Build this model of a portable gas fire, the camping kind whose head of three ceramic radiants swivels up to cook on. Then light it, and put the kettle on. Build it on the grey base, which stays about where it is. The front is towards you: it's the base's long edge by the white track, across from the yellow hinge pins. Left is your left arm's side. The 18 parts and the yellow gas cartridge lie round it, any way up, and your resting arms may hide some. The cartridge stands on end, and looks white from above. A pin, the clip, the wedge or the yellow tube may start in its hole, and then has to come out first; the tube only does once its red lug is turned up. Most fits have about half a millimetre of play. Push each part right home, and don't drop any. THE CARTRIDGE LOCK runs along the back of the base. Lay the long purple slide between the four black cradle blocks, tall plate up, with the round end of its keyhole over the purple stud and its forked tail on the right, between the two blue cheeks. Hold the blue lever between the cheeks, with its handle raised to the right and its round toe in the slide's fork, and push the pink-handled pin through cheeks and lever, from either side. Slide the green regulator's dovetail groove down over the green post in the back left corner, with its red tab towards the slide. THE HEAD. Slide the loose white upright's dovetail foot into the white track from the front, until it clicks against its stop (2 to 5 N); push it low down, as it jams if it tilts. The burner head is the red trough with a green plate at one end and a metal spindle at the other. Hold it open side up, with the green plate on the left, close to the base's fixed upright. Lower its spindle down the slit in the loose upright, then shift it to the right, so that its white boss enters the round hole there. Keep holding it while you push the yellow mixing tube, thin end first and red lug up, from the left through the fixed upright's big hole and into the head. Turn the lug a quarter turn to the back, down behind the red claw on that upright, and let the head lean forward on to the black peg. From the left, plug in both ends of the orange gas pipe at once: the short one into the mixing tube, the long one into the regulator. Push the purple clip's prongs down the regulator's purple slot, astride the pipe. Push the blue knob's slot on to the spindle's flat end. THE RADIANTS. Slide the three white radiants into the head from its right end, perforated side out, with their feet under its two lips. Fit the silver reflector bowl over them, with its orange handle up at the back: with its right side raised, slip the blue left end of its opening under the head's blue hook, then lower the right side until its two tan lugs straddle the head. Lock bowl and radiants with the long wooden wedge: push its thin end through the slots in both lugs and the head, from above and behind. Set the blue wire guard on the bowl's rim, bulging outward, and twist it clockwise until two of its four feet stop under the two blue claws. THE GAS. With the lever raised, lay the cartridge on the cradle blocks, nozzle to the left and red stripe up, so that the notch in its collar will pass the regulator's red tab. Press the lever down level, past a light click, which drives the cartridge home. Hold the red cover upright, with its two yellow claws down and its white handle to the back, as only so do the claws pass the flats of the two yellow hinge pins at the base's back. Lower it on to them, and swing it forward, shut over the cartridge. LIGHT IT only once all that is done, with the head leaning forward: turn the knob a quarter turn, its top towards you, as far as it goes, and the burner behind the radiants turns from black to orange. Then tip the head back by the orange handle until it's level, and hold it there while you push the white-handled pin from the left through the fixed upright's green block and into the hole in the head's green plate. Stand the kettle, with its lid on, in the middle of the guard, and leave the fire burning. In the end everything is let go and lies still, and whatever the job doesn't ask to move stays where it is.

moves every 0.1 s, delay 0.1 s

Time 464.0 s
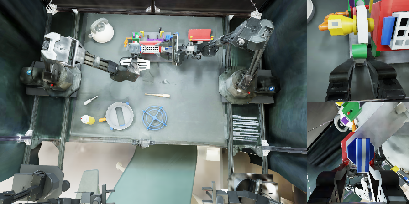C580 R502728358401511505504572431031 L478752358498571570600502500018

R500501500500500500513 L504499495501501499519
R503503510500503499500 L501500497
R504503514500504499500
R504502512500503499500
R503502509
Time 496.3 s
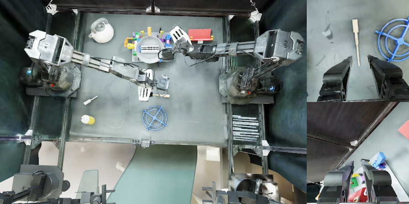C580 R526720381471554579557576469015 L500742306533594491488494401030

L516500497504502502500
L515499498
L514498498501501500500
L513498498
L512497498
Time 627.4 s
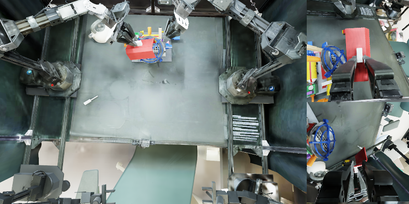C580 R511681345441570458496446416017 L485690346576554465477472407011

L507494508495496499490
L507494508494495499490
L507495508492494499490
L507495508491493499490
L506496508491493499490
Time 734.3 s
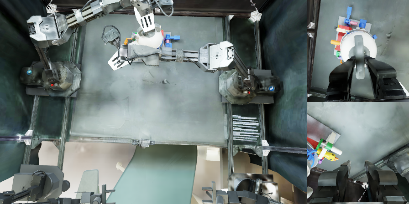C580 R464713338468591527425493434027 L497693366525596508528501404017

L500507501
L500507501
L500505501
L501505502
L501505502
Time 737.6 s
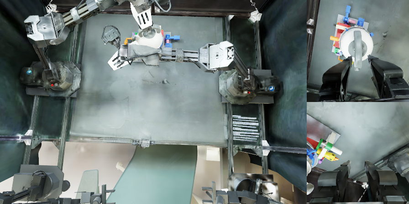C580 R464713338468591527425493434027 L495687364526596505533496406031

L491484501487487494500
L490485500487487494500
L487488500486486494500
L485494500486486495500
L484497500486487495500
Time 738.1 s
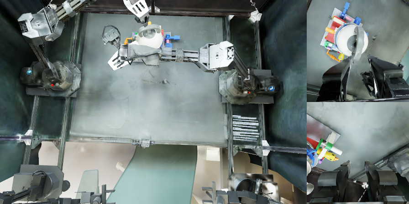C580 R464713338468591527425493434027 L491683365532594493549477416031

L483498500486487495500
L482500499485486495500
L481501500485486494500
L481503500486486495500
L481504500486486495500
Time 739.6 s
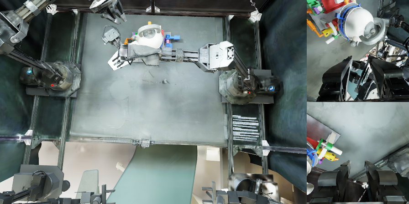C580 R464713338468591527425493434027 L469686368562572469573432488031

L494504500488490496500
L494504499487489496500
L496503499490491497500
L497502500490492497500
L499502499489492496500
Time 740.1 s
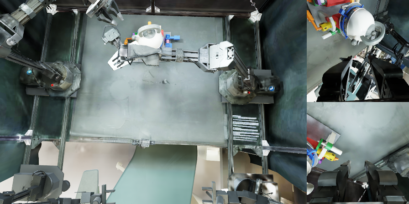C580 R464713338468591527425493434027 L466687368570564469570429510031

L499502500490492497500
L500502499493494498500
L501501499496497499500
hold
hold
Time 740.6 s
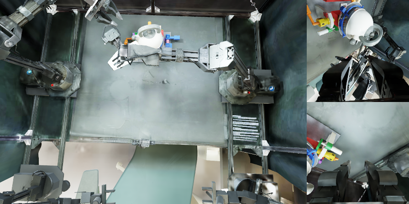C580 R464713338468591527425493434027 L466687368574560470566429522031

L501502499
L501502499
L500502500
hold
hold
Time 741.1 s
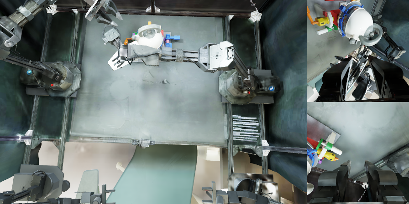C580 R464713338468591527425493434027 L466687368575559469566429523031

L500502500
L501502500
hold
hold
hold
hold
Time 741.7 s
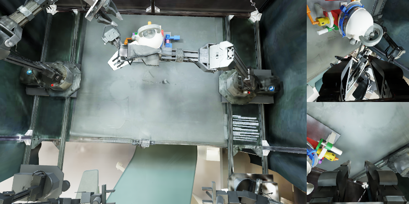C580 R464713338468591527425493434027 L466688368575559469566429524031

hold
hold
hold
hold
hold
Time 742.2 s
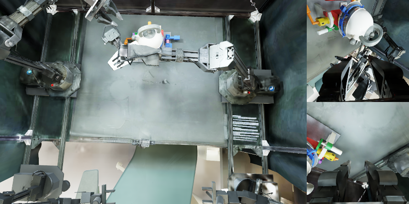C580 R464713338468591527425493434027 L466688368575559469566429524031

hold
hold
hold
hold
hold
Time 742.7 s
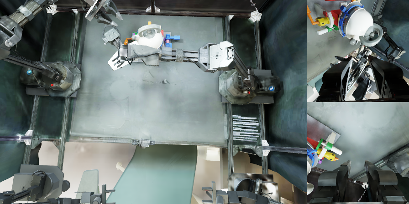C580 R464713338468591527425493434027 L466688368575559469566429524031

done
